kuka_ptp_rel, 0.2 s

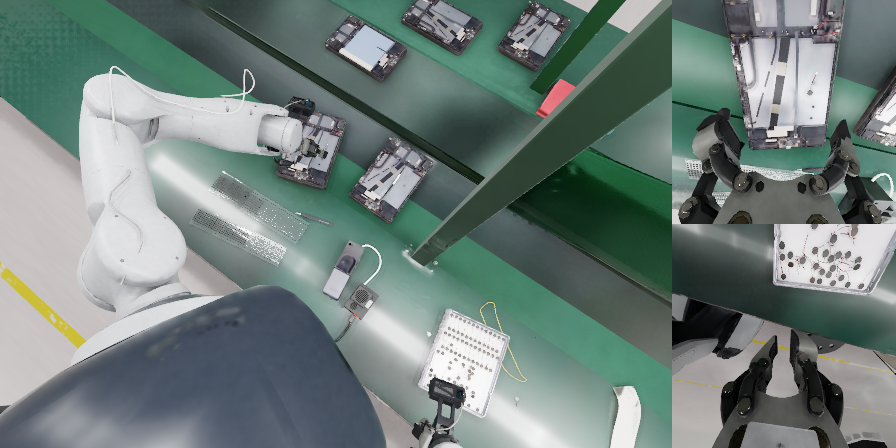R joints 54 -56 -92 -131 23 12 11, 271 -272 122, 13 11 -98, 64 -77 0, 17. L joints 37 -13 -11 -93 -32 41 -16, 386 498 64, 32 18 -93, 63 -77 7, 121. Camera 199 14 1029, 14 24 -96, 85 -52 0

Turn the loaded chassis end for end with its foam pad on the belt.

R: GRIP(17.3)
L: PTP_REL {A1 -1.54, A2 -2.91, A3 0.12, A4 2.22, A5 2.60, A6 3.65, A7 -1.26}
